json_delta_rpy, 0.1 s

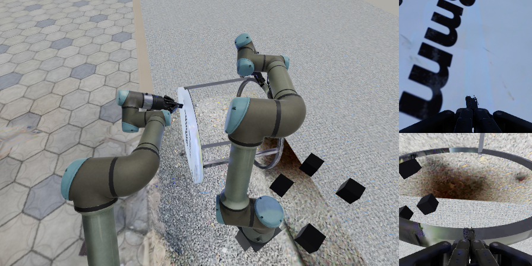R 523 -688 616, -19 -48 -86, 95 -30 -5, 1. L 661 -232 574, -16 -87 -47, 98 -18 0, 1. Camera -69 118 1321, 53 -34 -77, -54 -84 0

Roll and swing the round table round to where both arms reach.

{"right": {"position": {"x": 0.4, "y": 0.5, "z": 0.2}, "rotation": {"roll": 0.0, "pitch": 0.0, "yaw": 0.2}, "grip": 0.00}, "left": {"position": {"x": -0.2, "y": -0.6, "z": 0.2}, "grip": 0.00}}
